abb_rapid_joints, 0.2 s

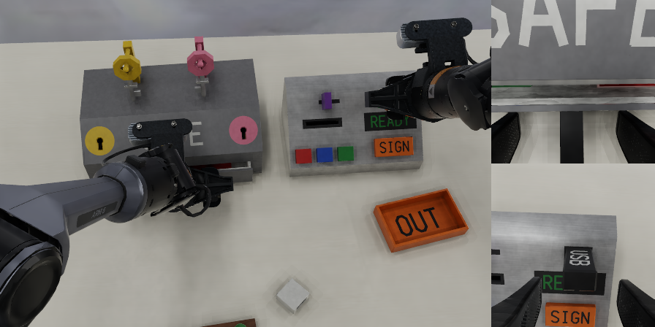R joints 5 107 -71 -15 23 22, 471 -210 140, 62 2 -79, 3 -100 0, 54. L joints -34 118 -65 38 25 -66, 402 125 23, 46 4 -89, 5 -100 -2, 73. Camera -16 37 729, 55 -2 -84, -4 -100 0
T_ROB_R: MoveAbsJ [4.9,107.3,-71.3,-15.1,23.0,21.7], vmax, fine, tool0;
T_ROB_R: g_MoveTo 54.5;
T_ROB_L: MoveAbsJ [-33.6,117.8,-64.8,38.5,25.3,-65.9], vmax, fine, tool0;
T_ROB_L: g_MoveTo 72.6;

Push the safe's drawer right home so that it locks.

T_ROB_R: g_MoveTo 53.5;
T_ROB_L: MoveAbsJ [-32.4,118.1,-67.4,37.7,25.4,-64.4], vmax, fine, tool0;
T_ROB_L: g_MoveTo 72.9;
